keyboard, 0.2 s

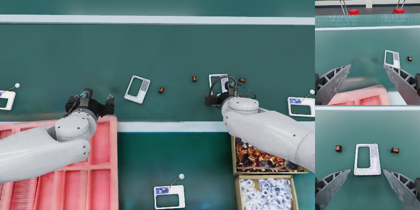R 226 950 373, 0 82 57, 100 0 0, 82. L -195 867 334, 2 69 72, 100 1 -4, 82. Camera 966, 0 94 34, 100 0 0

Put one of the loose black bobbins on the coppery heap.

R> a4 r16 w3
